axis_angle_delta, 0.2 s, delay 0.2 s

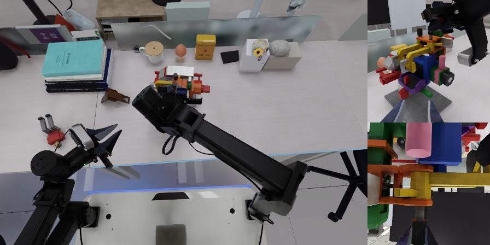R 371 -19 281, 86 -10 -50, 11 99 0, 14. L 245 161 249, 64 -77 1, -77 -64 -1, 22. Camera 32 -29 793, 39 -3 -92, -4 -100 1

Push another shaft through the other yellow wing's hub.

right position: 0.0 -0.1 -1.0; rotation: 0.98 -0.15 0.16 0.6; gripper: 0.0
left position: 0.0 0.0 0.0; gripper: 2.2
